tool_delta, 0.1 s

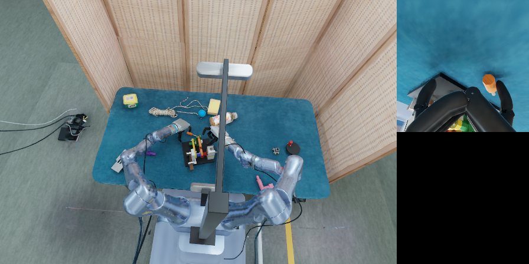R 59 1156 574, -90 40 -19, -20 1 98, 55, tips -36 93 120, -52 135 137, -52 87 95, -55 85 65, -70 83 53. L -65 1271 651, 34 84 -42, 59 16 79, 86, tips 29 83 135, 43 153 140, 38 76 82, 48 74 63, 62 70 51. Camera 1297, 2 88 47, 100 -2 0

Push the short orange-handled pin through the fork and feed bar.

R500500500500500500506t500500500i500500500 L502495497500500500505t500500500i500500500l500500500
